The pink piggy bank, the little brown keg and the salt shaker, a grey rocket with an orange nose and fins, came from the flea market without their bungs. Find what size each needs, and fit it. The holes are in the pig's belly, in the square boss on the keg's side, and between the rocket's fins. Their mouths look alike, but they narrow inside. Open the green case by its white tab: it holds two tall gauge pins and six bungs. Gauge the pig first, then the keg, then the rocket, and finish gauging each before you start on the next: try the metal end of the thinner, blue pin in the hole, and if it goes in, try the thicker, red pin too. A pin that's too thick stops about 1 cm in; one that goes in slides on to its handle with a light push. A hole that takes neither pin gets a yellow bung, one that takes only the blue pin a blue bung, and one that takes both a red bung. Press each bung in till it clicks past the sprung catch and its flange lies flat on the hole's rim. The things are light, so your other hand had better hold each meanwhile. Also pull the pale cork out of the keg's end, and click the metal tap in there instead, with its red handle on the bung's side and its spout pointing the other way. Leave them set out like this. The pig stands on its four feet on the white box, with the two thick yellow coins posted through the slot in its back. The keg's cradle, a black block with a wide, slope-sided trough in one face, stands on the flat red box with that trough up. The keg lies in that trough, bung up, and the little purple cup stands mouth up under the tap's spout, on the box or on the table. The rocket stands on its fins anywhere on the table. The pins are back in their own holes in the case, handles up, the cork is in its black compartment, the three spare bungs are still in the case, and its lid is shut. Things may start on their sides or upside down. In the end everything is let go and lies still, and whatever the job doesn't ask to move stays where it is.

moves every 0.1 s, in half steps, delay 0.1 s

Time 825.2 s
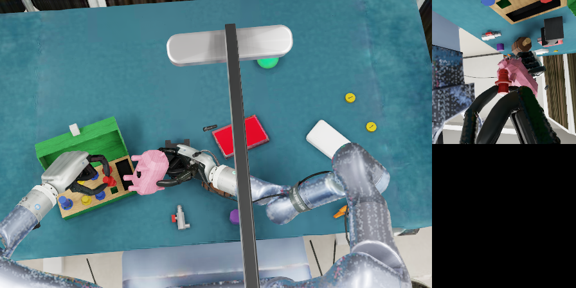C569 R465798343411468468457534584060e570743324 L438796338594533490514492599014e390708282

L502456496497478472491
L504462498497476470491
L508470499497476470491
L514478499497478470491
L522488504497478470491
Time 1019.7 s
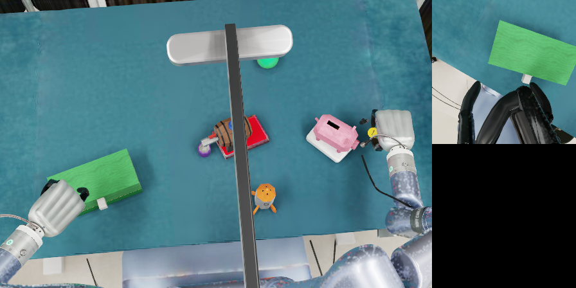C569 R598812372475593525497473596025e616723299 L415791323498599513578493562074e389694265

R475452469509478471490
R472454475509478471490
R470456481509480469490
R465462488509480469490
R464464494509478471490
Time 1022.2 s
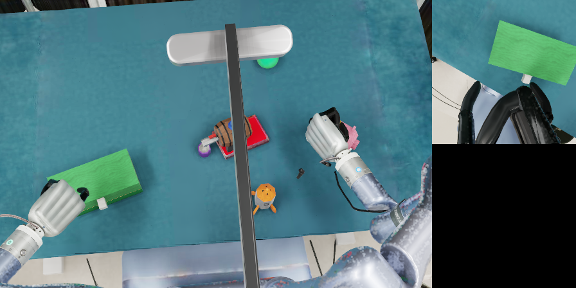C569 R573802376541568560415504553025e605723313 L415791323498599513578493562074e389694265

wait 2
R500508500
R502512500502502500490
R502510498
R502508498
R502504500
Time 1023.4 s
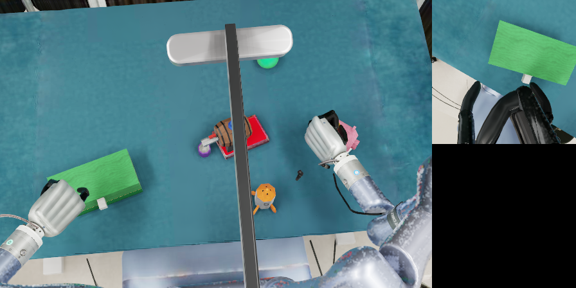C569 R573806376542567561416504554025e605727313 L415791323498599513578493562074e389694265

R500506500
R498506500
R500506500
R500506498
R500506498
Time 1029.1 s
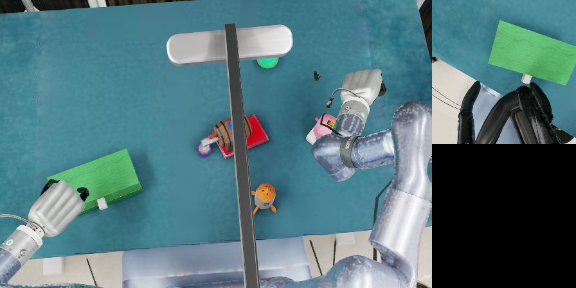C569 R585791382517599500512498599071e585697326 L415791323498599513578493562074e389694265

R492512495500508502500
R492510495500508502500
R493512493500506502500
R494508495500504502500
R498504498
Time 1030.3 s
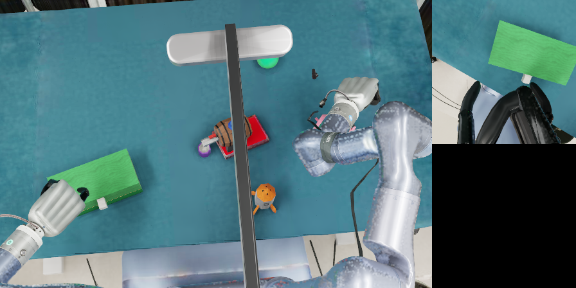C569 R582797381511599497531499595071e579705330 L415791323498599513578493562074e389694265

R471538473501528510500
R469534473505526511500
R478532480505524509500
R485532488505524509500
R495518493501514506500
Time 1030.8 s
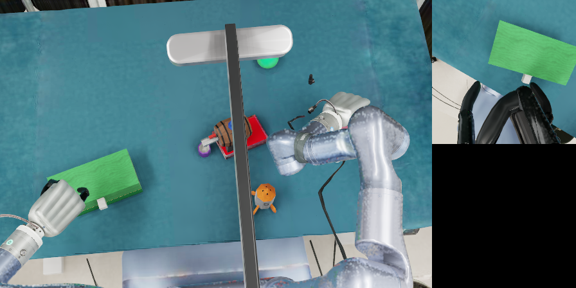C569 R576806375502600499553500585071e571715332 L415791323498599513578493562074e389694265

R498518496
R502520500
R500518500
R502514500
R502514500
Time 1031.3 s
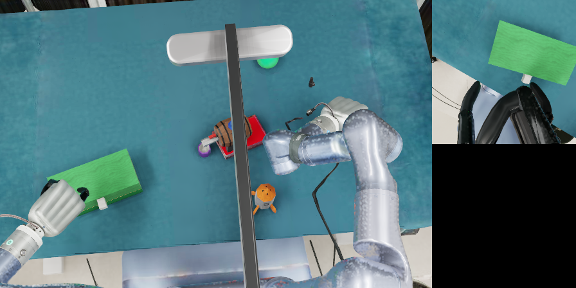C569 R575810375500600499556501583071e570719332 L415791323498599513578493562074e389694265

R500516500
R500512500
R502512500
R502514500
R502510500
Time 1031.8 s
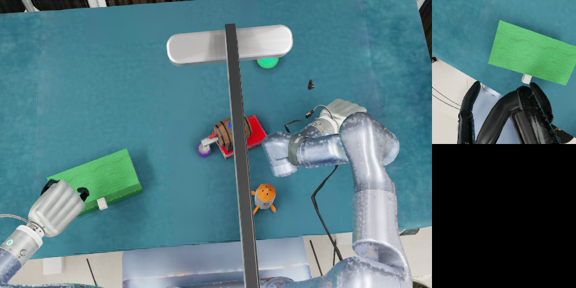C569 R575814375500600499556501583071e569721332 L415791323498599513578493562074e389694265

R502504500500500500460
R502500502502500498460
R502500500502500500460
R502500500500498500460
R502500502500498500460
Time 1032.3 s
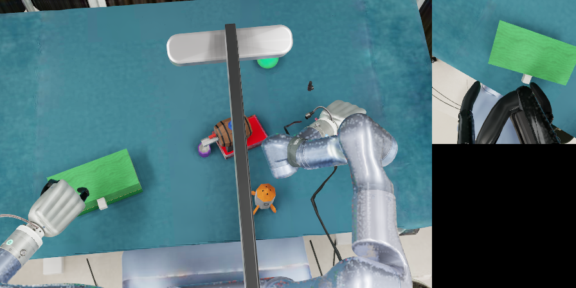C569 R575815374500600500557500582059e569722332 L415791323498599513578493562074e389694265

hold
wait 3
R500496500
R500490500
R502486498505494513490
R502482498511488525490
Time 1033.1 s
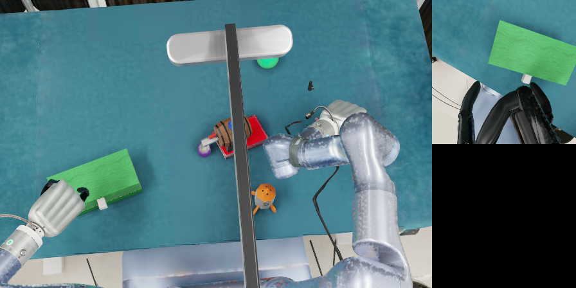C569 R575814374498600500555501584059e571721331 L415791323498599513578493562074e389694265

R508484501513486528490
R510488501513484528490
R508490501513484528490
R508490499513484528490
R506490501513484528490
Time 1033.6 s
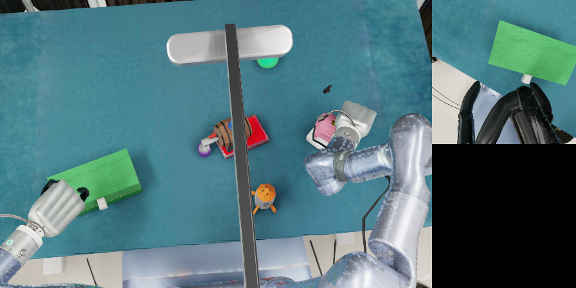C569 R576811374471595510543504590059e590714325 L415791323498599513578493562074e389694265

R508490501513484528490
R506490501513484528490
R508492499513484526490
R506494499513484528490
R508494501513484528490
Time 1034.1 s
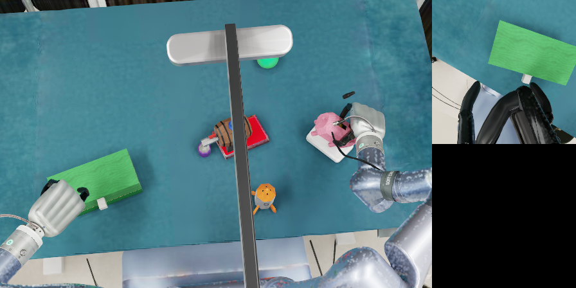C569 R576810374444582514529503596059e607712313 L415791323498599513578493562074e389694265

R506494503509490513490
R504496502
R497492506
R497494506
R495496506497506488490
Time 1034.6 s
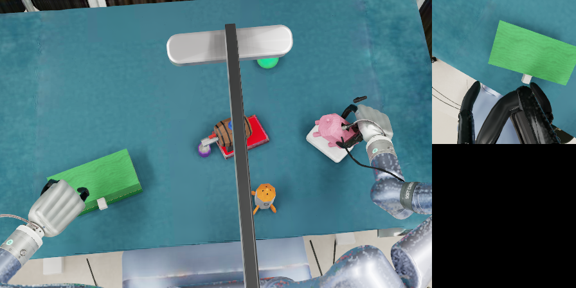C569 R578810373437576514524502597059e612713307 L415791323498599513578493562074e389694265

R495496506491514475490
R490498503489516475490
R492502503489516473490
R494504501487516470490
R490502501487516472490
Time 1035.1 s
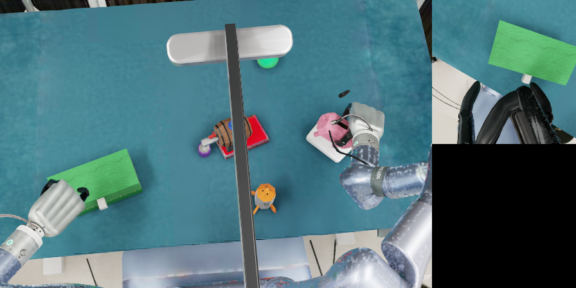C569 R577810374458590512535504594059e601713318 L415791323498599513578493562074e389694265

R489500505489518473490
R491502505489518471490
R490502503489516471490
R490502501487516470490
R490504501487516470490
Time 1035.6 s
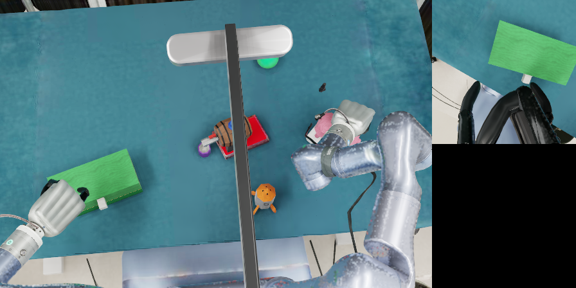C569 R576811374485599506549503587059e582716329 L415791323498599513578493562074e389694265

R490504501489516473490
R492510499493510485490
R494512499
R500510498
R502508500
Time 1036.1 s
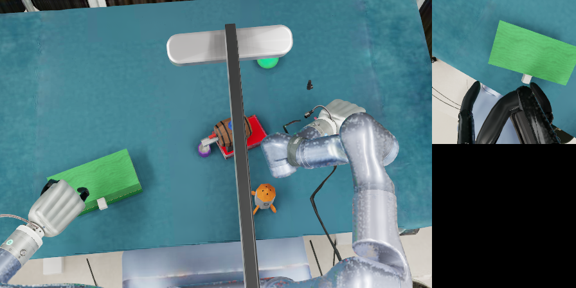C569 R575813374500600500557500582059e569722332 L415791323498599513578493562075e389694265

R502504500
R502502500
R502500500500500498519
R502498500500500498519
R502492500500500498514
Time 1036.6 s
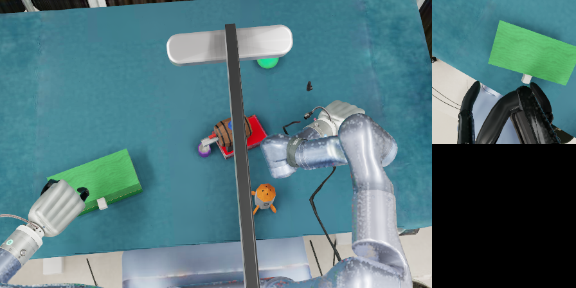C569 R575814374500600500557500582061e569723332 L415791323498599513578493562075e389694265

R500488500500498498506
R500482500
R500476500
R500472500
R498470500
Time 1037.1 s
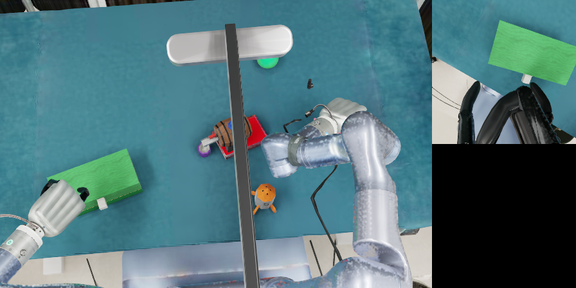C569 R575810374501600500556499583065e571720332 L415791323498599513578493562075e389694265

R506462499505490507500
R516454500511480511500
R542448500509484507511
R554446500506490503511
R561450498498506496507
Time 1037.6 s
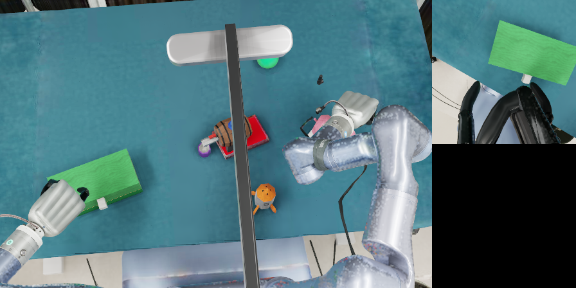C569 R580799374495600505547497588069e581709329 L415791323498599513578493562075e389694265

R561458496491518491505
R545466497490518495505
R535472496494514497500
R519486496496508500500
R504496498
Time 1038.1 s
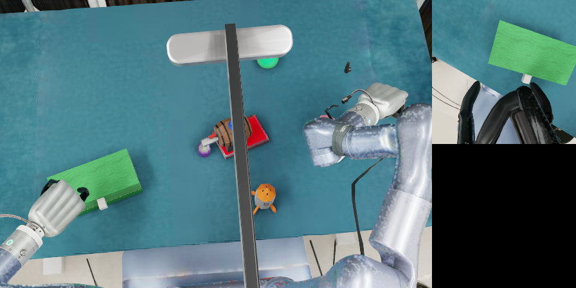C569 R592790374501600500556499583071e586700326 L415791323498599513578493562075e389694265

hold
hold
hold
hold
hold
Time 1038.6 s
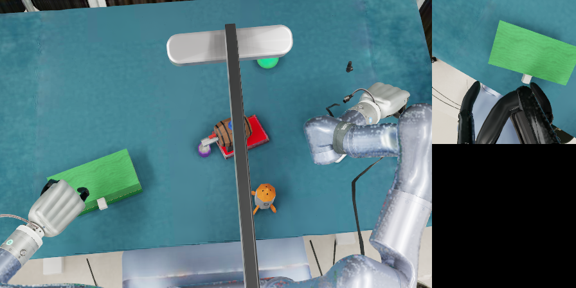C569 R593790373501600499557500582071e586700326 L415791323498599513578493562075e389694265

hold
hold
hold
hold
hold
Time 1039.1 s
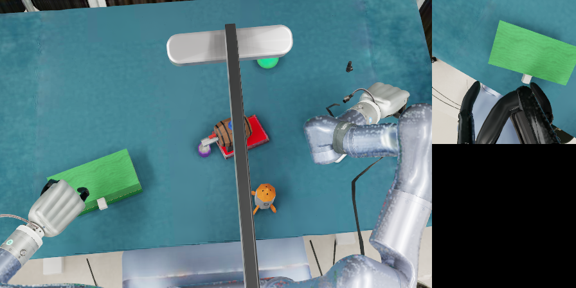C569 R593790373501600499557500582071e586700326 L415791323498599513578493562075e389694265

hold
hold
hold
hold
hold
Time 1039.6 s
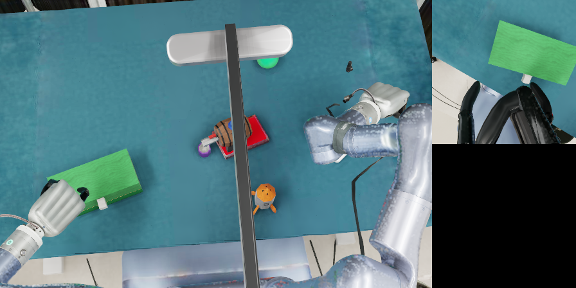C569 R593790373500600499557500582071e586700326 L415791323498599513578493562075e389694265

done
